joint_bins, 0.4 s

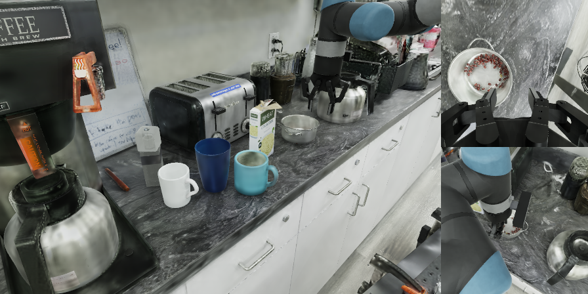R joints -197 -79 104 -115 -90 48, 552 -25 122, 0 0 -100, -90 -43 -1, 45. Camera 37 636 438, 75 -44 -49, -52 -85 -3

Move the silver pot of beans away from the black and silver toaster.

128 128 128 128 128 128 135
